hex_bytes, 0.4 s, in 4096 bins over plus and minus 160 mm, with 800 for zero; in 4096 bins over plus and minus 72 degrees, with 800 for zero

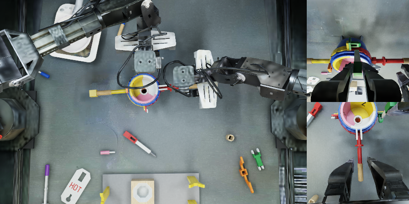R 94 755 98, -51 86 -4, -7 0 100, 27. L -14 730 153, 3 87 -49, 100 0 7, 12. Camera 849, 0 100 7, 100 0 0

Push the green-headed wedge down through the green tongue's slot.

8008008008008008008ED8037FB80E800800800FDC
